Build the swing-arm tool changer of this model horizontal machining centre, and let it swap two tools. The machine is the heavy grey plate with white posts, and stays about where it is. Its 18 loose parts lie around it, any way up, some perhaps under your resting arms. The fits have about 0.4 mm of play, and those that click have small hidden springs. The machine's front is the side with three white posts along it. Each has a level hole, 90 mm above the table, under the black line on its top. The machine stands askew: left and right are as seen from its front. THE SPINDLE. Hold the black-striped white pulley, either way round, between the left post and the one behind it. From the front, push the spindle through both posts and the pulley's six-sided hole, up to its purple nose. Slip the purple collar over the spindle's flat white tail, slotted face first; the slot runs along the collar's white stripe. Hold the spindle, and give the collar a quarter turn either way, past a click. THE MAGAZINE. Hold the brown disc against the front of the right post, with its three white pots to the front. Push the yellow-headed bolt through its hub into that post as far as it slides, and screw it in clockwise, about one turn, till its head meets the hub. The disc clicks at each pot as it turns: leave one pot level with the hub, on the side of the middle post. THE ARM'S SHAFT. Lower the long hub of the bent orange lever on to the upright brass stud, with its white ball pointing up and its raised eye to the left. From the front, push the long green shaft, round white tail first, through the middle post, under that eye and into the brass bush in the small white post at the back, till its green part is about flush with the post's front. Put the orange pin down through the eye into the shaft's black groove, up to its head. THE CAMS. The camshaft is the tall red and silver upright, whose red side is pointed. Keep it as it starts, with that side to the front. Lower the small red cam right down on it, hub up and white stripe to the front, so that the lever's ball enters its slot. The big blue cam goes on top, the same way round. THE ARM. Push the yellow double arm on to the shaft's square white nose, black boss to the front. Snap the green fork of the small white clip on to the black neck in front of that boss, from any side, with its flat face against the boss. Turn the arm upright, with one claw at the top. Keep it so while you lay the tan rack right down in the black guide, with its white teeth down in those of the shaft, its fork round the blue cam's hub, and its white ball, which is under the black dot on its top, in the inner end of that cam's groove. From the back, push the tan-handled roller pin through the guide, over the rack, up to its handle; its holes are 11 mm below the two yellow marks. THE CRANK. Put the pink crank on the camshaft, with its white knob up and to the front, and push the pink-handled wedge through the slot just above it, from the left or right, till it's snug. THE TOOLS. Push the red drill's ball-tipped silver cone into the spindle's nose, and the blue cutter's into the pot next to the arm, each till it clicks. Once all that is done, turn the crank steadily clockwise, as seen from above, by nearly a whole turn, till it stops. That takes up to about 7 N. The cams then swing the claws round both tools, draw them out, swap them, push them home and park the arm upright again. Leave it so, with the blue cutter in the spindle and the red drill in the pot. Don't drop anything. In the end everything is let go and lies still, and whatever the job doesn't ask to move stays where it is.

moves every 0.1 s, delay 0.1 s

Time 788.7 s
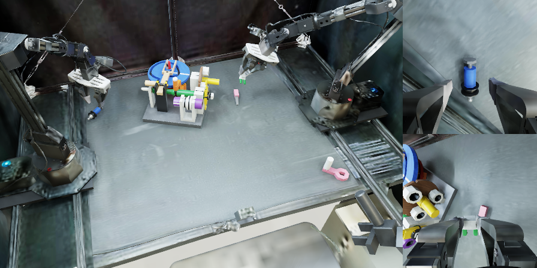C548 R533688497439578512424447462017 L401704475501600501410501544044

R492500483514486508490
R491500483514487508490
R492500483515487507490
R491500483515487507490
R491500483517487507490
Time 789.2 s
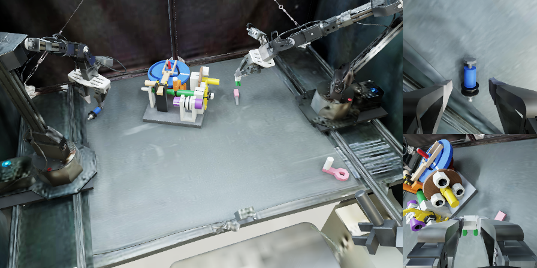C548 R527684489424564515444448435017 L401704475501600501410501544044

R491500483517487507490
R491500483518488507490
R491500483517489506490
R491501483517490506490
R491501484517490505490
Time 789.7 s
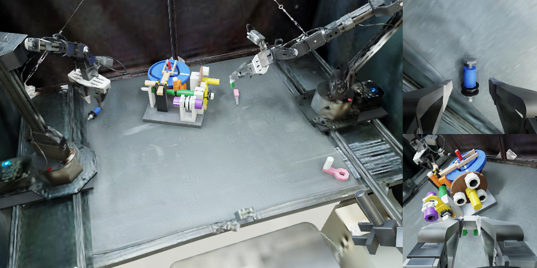C548 R522680482415550515462460416017 L401704475501600501410501544044

R490501484518490506490
R491501483519491505490
R491501483520491505490
R491501482520492506490
R490502485519494506490
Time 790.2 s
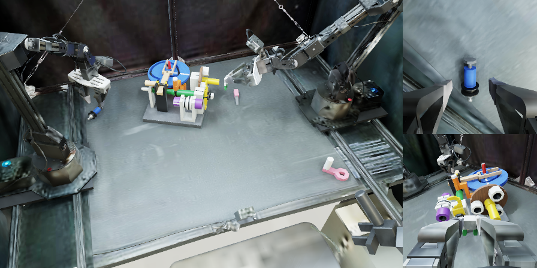C548 R516677474407534515479485404017 L401704475501600501410501544044

R489502486518495505490
R487504488516496504490
R486503491513497504490
R489503493510497502490
R490505497506498501490
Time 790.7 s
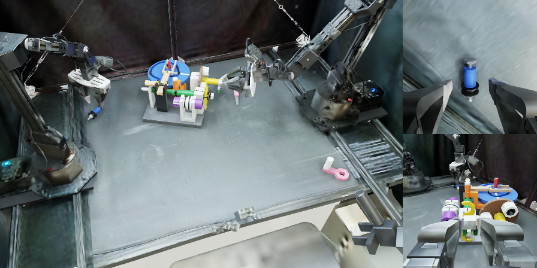C548 R511677470405525516484501401017 L401704475501600501410501544044

R491507499503499500490
R492508500
R493507502
R493506503
R494507505
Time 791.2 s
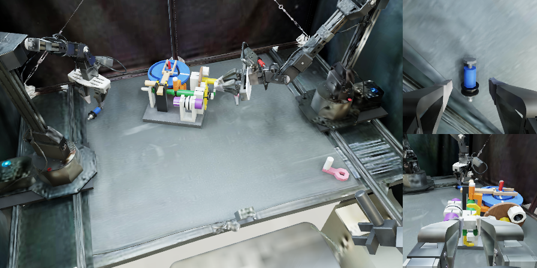C548 R507678469404524514486503401017 L401704475501600501410501544044

R495506505
R496506505
R498505504
R499504504
R500503504
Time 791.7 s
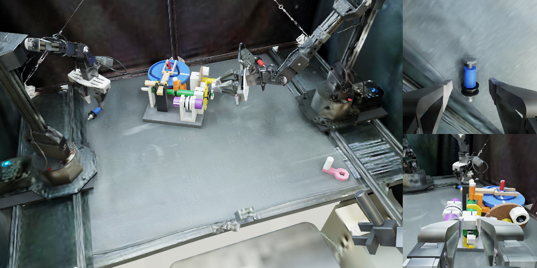C548 R506679469404524515486503401017 L401704475501600501410501544044

R500503504
R500503504
R500503504
R500504504
R500504504
R500503503
R500503503
R500502503
R500502503
R500503503
R500503503
R500502503
R500502503
R500502503
R500502503
R500502503
R500502502
R500502503
R500502503
R500502502
R500502502
R500502502
R499502503
R498502503500501501490
R497503503
R497505503
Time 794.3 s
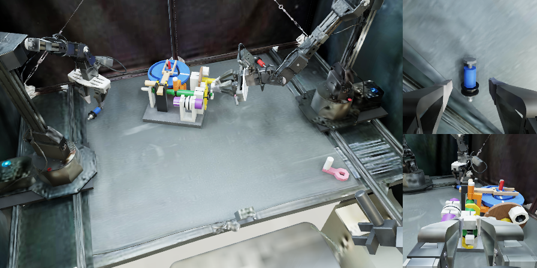C548 R505680470404524515485503401017 L401704475501600501410501544044

R498505502
R499505502
R500503502
R500503502
R500503501
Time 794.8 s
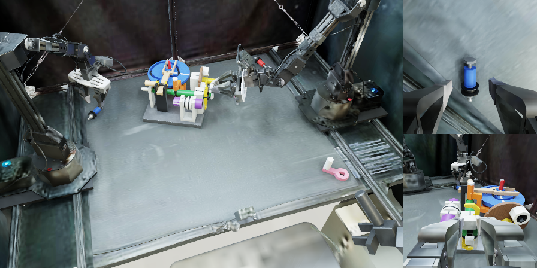C548 R504680470404523516485504401017 L401704475501600501410501544044

R501503502
R501502502
R501503501
R501503502
R501503502
R501502502
R501502502
R501502502
R501502502
R501502502
R501502502
R501502502
R501502501
R501502500
R501502501
R501502501
R501502501
R501502501
R501502501
R501502501
R501502501
R501502501
R500502501
R499502501
R498502502
R498501501
R498501501
R500500500
R500500500
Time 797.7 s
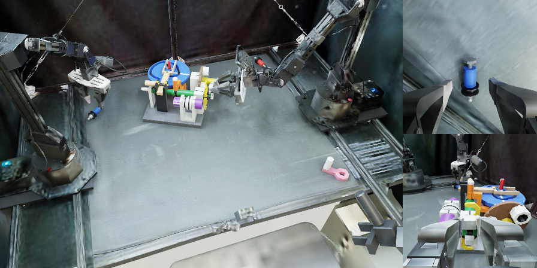C548 R504681471404524516484503401017 L401704475501600501410501544044

hold
hold
R499500499
R498500499
R498499500
R500500500
hold
hold
R501500500
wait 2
R501501499
R501502499
R502503499
R502502500
R502503500
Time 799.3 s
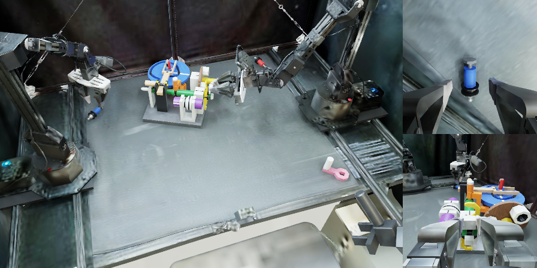C548 R504681470404523516484504401017 L401704475501600501410501544044

R502503500
R502503500
R502502500
R502502500
R502502500
R502502500
R502502500
R502502500
R502502499
R502503499
hold
R501502500
R501502500
R501502500
R501502500
R502502500
R502502500
R501502500
R501502500
R501502500
R502502500
R502502500
R501502500
R501503500
R501504500
R501504500
R501503500
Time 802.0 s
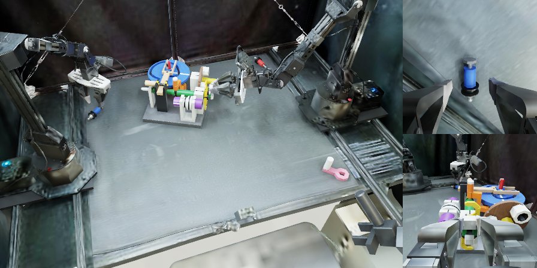C548 R504682470404523516484504401017 L401704475501600501410501544044

R501502500
R501502500
hold
hold
R501502500
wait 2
R501502500
R501504500
R501505500
R501506500
R502506501
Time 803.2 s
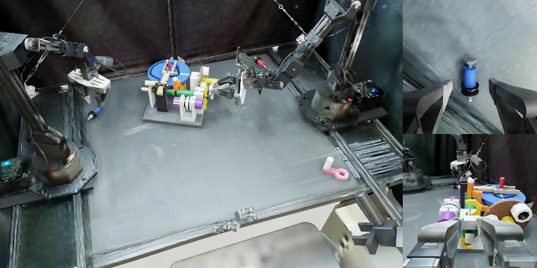C548 R504683470404523516484504401017 L401704475501600501410501544044

R502505500
R502505500500499499490
R502506500
R502506500
R502506501
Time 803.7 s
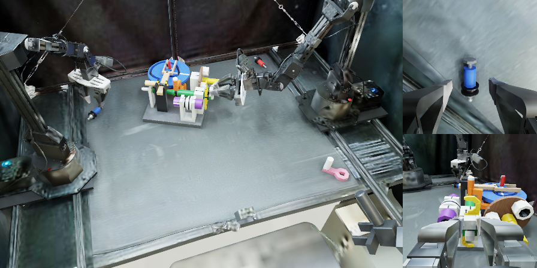C548 R504684470404523515485504401017 L401704475501600501410501544044

R502505501
R501504501
R501503500
R501503500
R501502500
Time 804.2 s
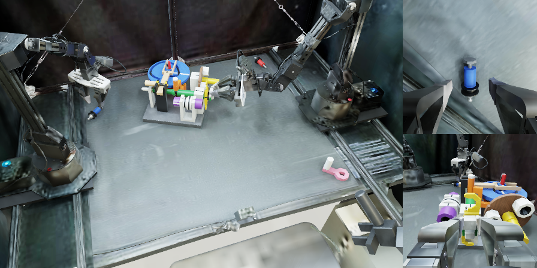C548 R504685470404523515485504401017 L401704475501600501410501544044

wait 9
R500501500
R499501500500500501490
R499502500
R499502500
R499502501
R499502501
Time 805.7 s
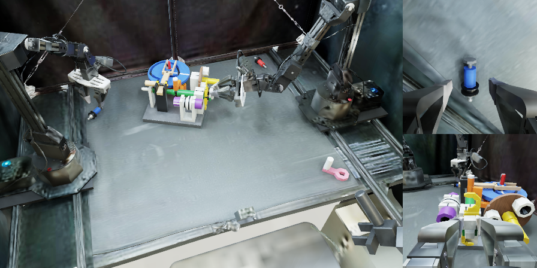C548 R504685470404522515485503401017 L401704475501600501410501544044

R500502500
R500502500
R500502500
R500502500
R500502500
R500502500
R500502500
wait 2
R500499500 L500504500
R501498500 L500508500
R501498500500500500514 L500514499
R501499500500500500514 L500518498
R501499500500500500512 L499519498
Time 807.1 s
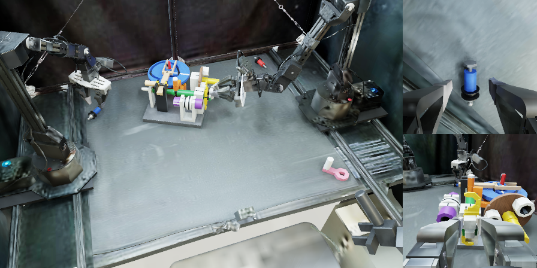C548 R505686470404523515485503401028 L401707475502600502410501544044

R500496500 L499519498498500500500
R500497500 L499515498
R499496500 L499511498
R504494499 L499507497
R509493498 L498506497
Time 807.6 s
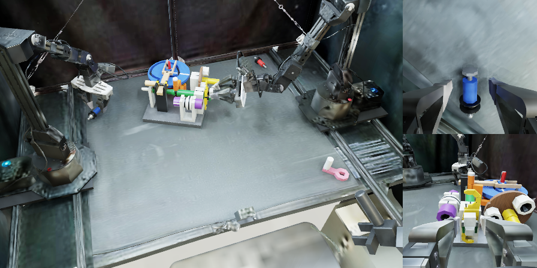C548 R505687470404524515485503401029 L401712475501600501410501544044

R513490497 L498505497
R515487495 L499504498
R517487495 L498503498
R518487495 L498503498
R518488496 L498502498
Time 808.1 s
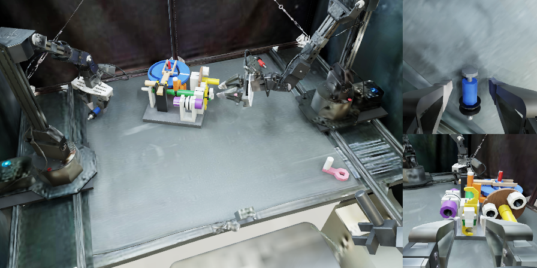C548 R513684469404524516485503401030 L401713475501600501410501544044

R517489496 L498502498
R521493488504494497526 L499502498
R526497480508488492526 L499502498
R529500474510483490516 L499502498
R530501474510482491500 L499502498
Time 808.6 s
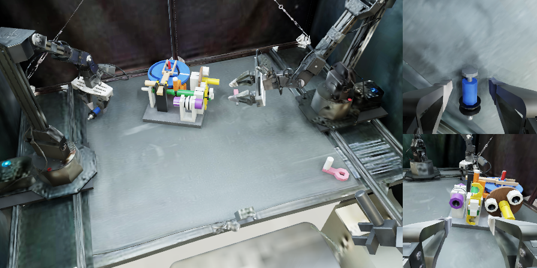C548 R523683464405531507497511401055 L401713475501600501410501544044

R530502474510482492500 L499502498
R529502474510481492500 L499502498
R529503474509480493500 L499502498
R529503475509480493500 L499501499
R528503475510480495500
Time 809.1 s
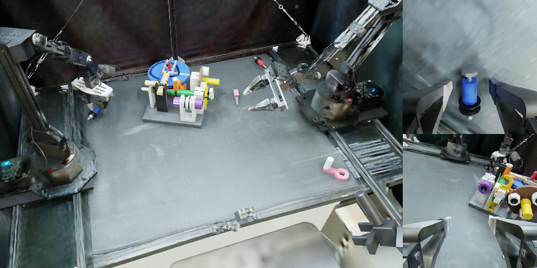C548 R537685452412545483530526408055 L401713475501600500410501544044

R528503474510479495500
R527503475509479496500
R527503476509479496500
R526503477509479497500
R526502477509478497500
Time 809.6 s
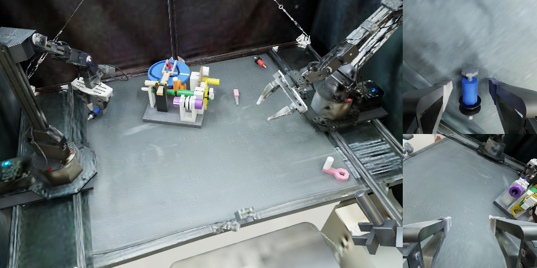C548 R550687442424554464559534426055 L401713475501600500410501544044

R525502478509478498500
R525502478509478498500
R524502479509478498500
R523501479508478497500
R520498478506479497500
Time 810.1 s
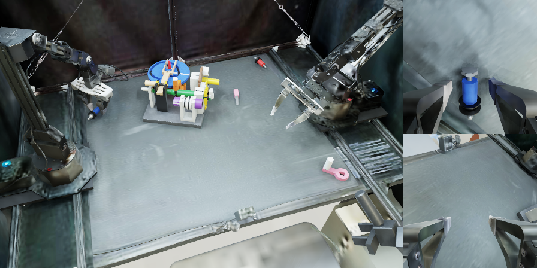C548 R562691434441564451581541457055 L401713475501600500410501544044

R519495477505479497500
R518494477505479497500
R519495478506479497500
R518496479506479496500
R518497479507479496500
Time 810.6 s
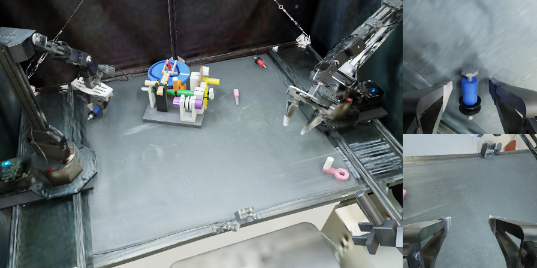C548 R572692427463573443592538489055 L401713475501600500410501544044

R518496479507479495500
R518496479507479495500
R517496480507478495500
R516496481506478495500
R509495485503486497500
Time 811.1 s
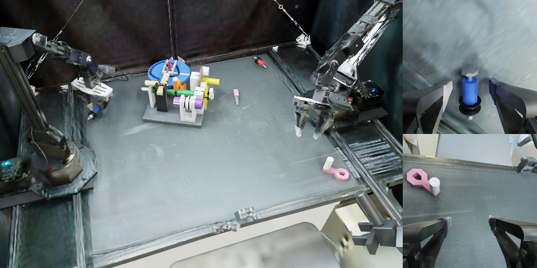C548 R580693421487582445593530522055 L401713475501600500410501544044

R508495486502488497500
R508495486502487497500
R509496486503487497500
R505495488501491498500
R504495489501492499500
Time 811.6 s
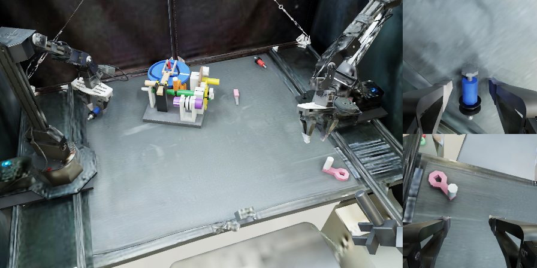C548 R584693418499585448590524537055 L401713475501600500410501544044

R502494489500493498500
R503494489500493498500
R503495490500493499500
R503495490500493499500
R503495490500493499500
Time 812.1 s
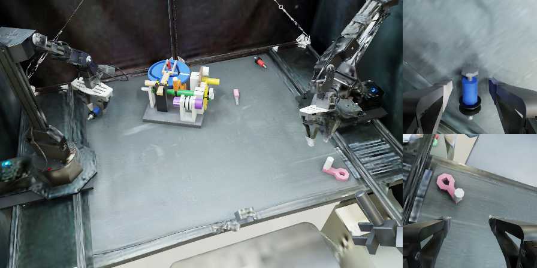C548 R587693416507587451586520547055 L401713475501600500410501544044

R502495490500494499500
R500494491499496500500
R498494493
R497494494
R497494493
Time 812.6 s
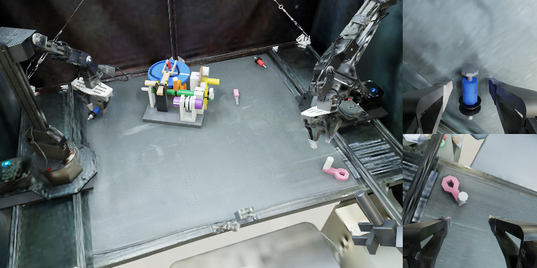C548 R588693415510587452584518550055 L401713475501600500410501544044

R497494493
R497494493
R497494493
R497494493
R498496495
R498496496
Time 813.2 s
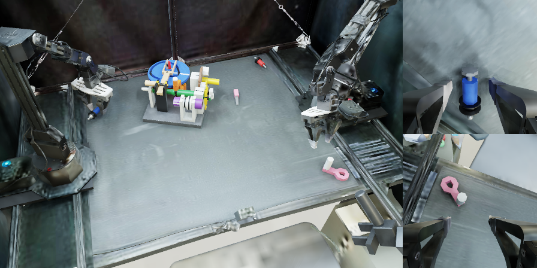C548 R588693414510587451584519551055 L401713475501600500410501544044

R498496496
R498496496
R498496496
R498496496
R498497497
R498497497
R498497497
R498497497
R498497497
R499498498
R499498498
R499498498
R499498498
R499498498
R499498498
R506500494502492497500
R513501490504485495500
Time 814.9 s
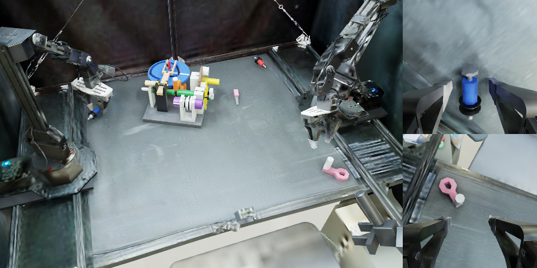C548 R588692413511587451583519553055 L401713475501600500410501544044

R518502487505480493500
R520502487505479492500
R519502487504479492500
R519502488504479492500
R518505488503481493500
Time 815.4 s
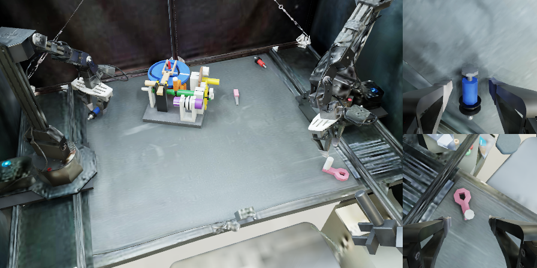C548 R595693408535587465564505577055 L401713475501600500410501544044

R518509489502484494500
R515513491501488495500
R512515494501492496500
R509514495501494498500
R506508497500497499500
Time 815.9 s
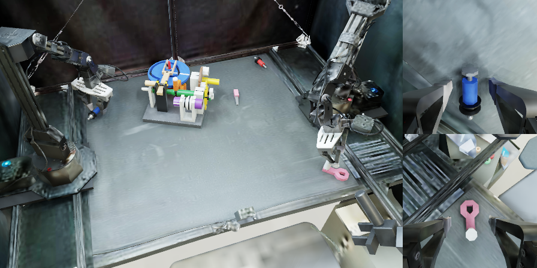C548 R601700404547585475549498587055 L401713475501600500410501544044

R504506498
R503507499
R503508500
R504507501
R505505503
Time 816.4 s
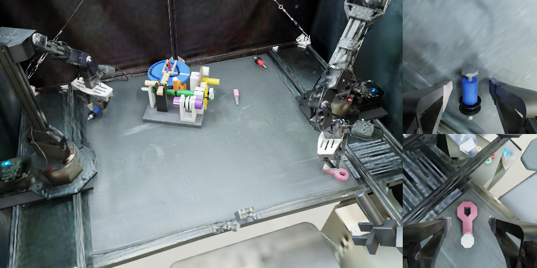C548 R601702402546585475549500587055 L401713475501600500410501544044

R505506504
R505507504
R505506504
R505505505
R505504505
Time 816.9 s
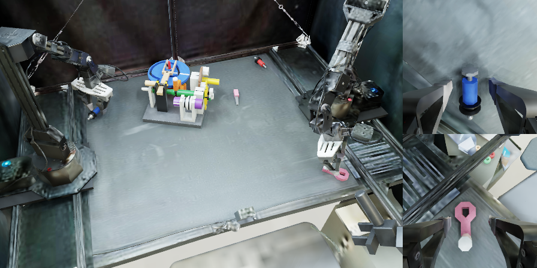C548 R601704402546585474549500587055 L401713475501600500410501544044

R505504505
R505503505
R505502505
R505501505
R504501506
R504501506
R504501505
R504501506
R504501506
R504501506
R504501506
R504501506
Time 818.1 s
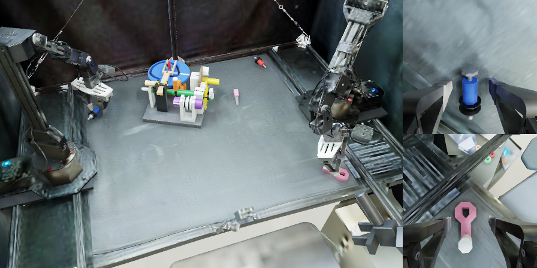C548 R602705402546585475549500587055 L401713475501600500410501544044

R503500503
R502500502
hold
hold
hold
L499500499500501500460
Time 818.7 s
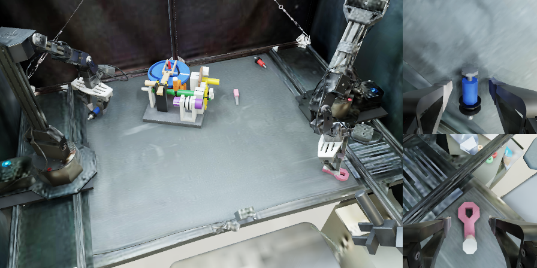C548 R602705403547585475548499587055 L401713475501600500410501544044

L500500500500500500460
L500500500500500500469
L500500500500500500484
L500500500500500500484
L500500500500500500484
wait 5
L500494500
L500488500
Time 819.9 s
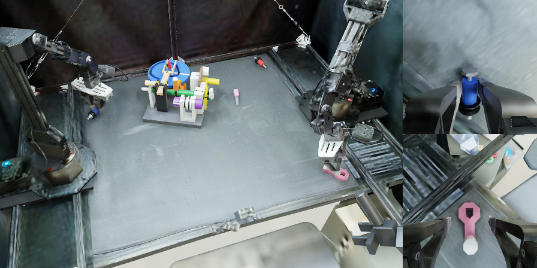C548 R603705403547585475548499588055 L401713474501600499410501544017

L500476501
L501466504
L501468505
L502474505
L502482504
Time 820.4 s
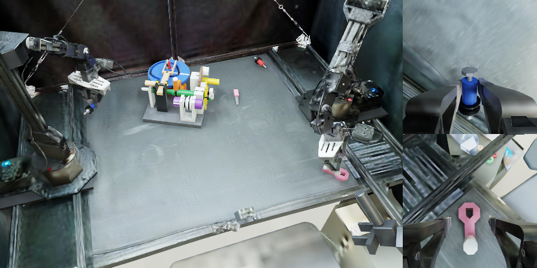C548 R603705403547585475548499588055 L401704473501600498410502544017

L502485504
L502489504
L502491505
L502493505
L502493505
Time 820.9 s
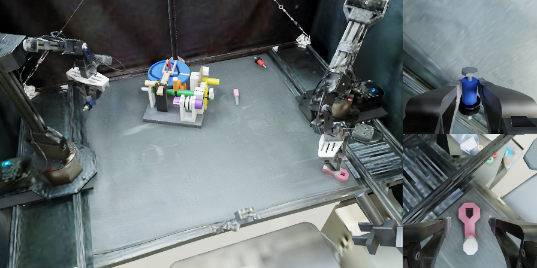C548 R603705403547585475548499588055 L400701473501600498410502544017

L502494505
L502495504
L502495505
L502495505
L502495505
L502495505
L502495505
L502496503
L501497502
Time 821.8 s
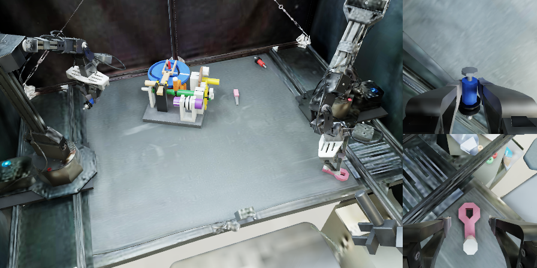C548 R603705403547585475548499588055 L401700474501600499410501544017

L501498501
L500498501
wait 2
R501505499 L511497497500503500490
R503510498 L521495493500505500490
R505514497 L532492488500507500490
R507516497 L538492486500508500490
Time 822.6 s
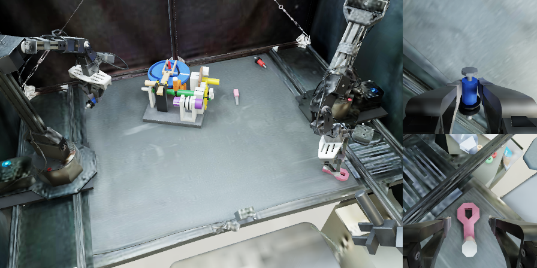C548 R604708402546585474548500587055 L408698472501600500413501549017

R507515497 L538491486500509500490
R505512498 L538492485500509500490
R504509499 L538492484500509500490
R503507500 L537493484500509500490
R503505500 L538494484500509500490
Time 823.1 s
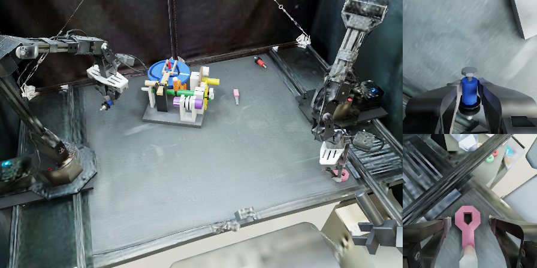C548 R605711401546585474549500587055 L423695465501600499419501559017

R503504500 L539495484500509500490
R502504500 L537497484500509500490
R502503501 L537499484499509501490
R501502501 L538500483499509501490
R501502501 L538501483499509501490
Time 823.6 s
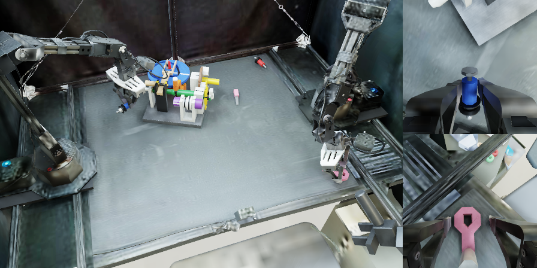C548 R605712401546585474549500587055 L439693458502600499428502569017

R501502501 L538501483500509500490
R501502501 L538502483500509501490
R502502501 L538502483500509501490
R501501501 L538502483500509501490
R501501501 L539501482500509501490
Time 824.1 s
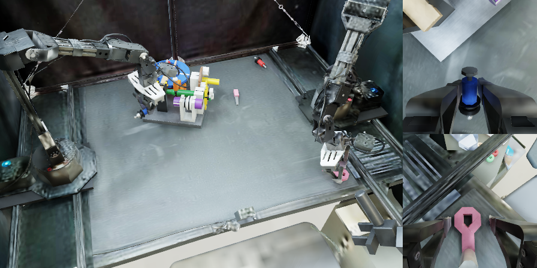C548 R606712401546585475549500587055 L458693450502600499438502579017

L538501483500509501490
L538502482500509500490
L538503483500509500490
L537503483500509501490
L538505482500509501490
